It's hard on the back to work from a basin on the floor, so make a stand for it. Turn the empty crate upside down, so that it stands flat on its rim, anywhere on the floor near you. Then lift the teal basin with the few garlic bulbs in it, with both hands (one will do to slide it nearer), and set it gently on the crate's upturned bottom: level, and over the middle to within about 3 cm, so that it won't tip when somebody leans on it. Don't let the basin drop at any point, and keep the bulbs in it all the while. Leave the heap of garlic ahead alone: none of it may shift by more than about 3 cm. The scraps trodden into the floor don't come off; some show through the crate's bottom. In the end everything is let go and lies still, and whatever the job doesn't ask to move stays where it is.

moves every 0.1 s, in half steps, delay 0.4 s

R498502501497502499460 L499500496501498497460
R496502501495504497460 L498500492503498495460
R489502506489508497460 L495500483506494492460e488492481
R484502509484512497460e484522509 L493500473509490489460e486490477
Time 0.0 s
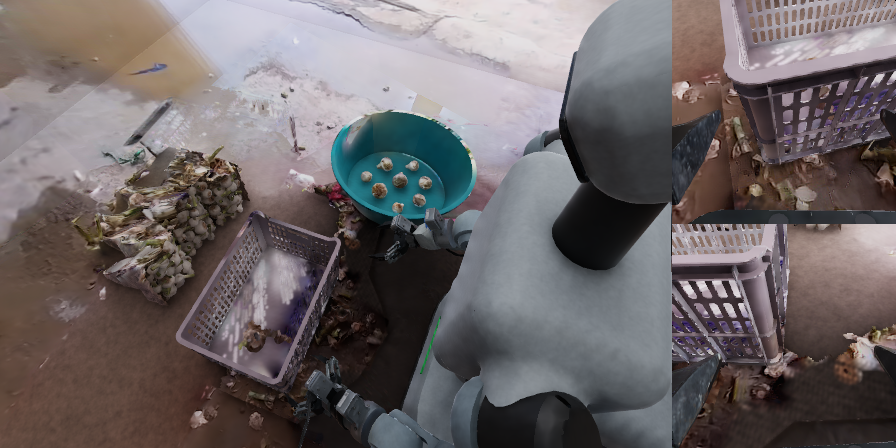C559 R525734375423560521528503596101e665655341 L476732283432557546556500583102e598658201

R478504511477516495460e476530512 L492500463512488484460
R475508508475518493460 L491500457514486479460
R473506513472522492467 L486498454514484479465
R475506514470522493481e460546506 L485498452515484481478e492494488
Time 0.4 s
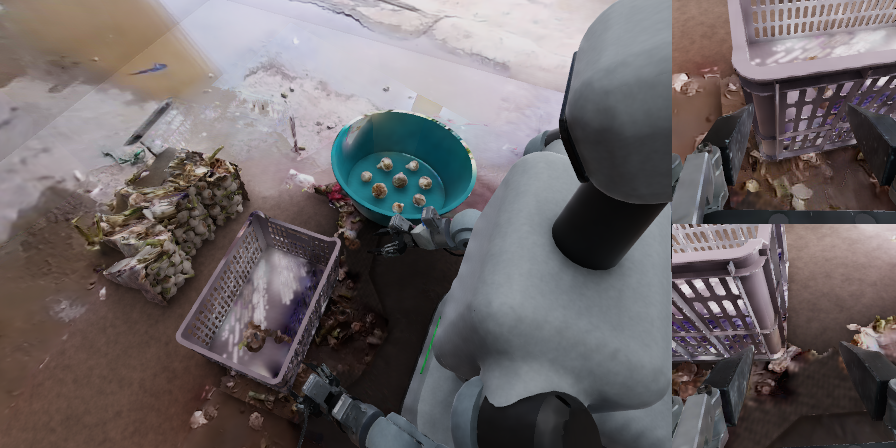C559 R524735376425563520533508594054e663657340 L475732281433558546553494584056e597657199

R472504517473522494500e458544520 L485498452515484481492e487492479
R475508514474520491500 L488504447514486477500
R473510513472520490500 L488504449514484477500
R474510517470522491500e465530574 L482500449514484479500
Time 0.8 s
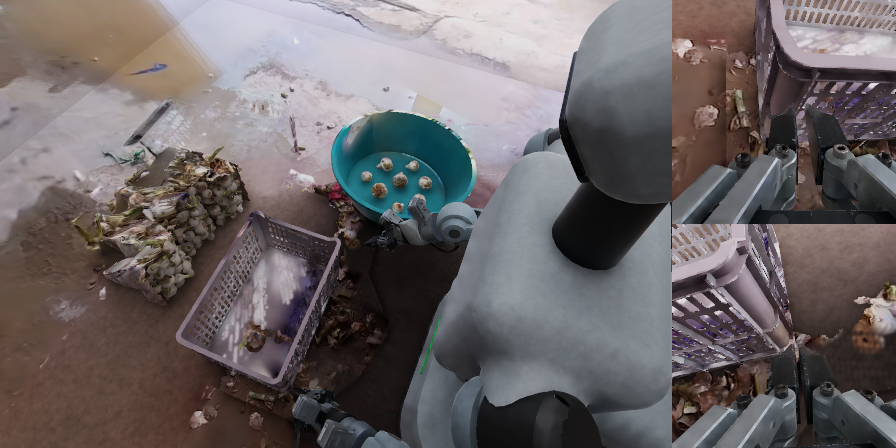C559 R521738376433572516547525585002e657665338 L474732274438563547542477588004e597656199

R476512518474520491500 L482504462516484478500e471494469
R477514514474520491500 L479510467514482479500e461492462
R476514512472520490500e454528546 L483522480512484479500
R476512518472520490500e451526543 L481526493514484479500
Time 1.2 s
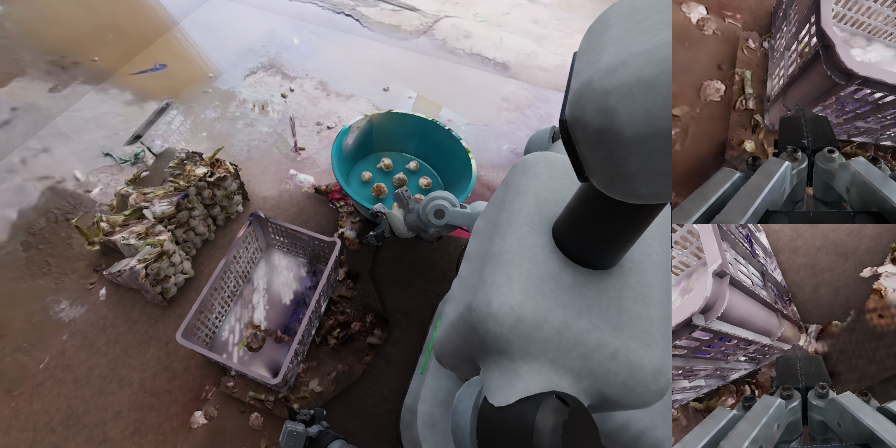C559 R516740378440579509561539569000e648674342 L472733265444568548527460588000e595656196

R476512518472520490500 L477530505516484478500e456526495
R476514516472522490500 L473532513516484478500e447522485
R476514516472522490500e453518538 L478540515514486479500
R476514516472522490500e464508559 L477538520516486478500
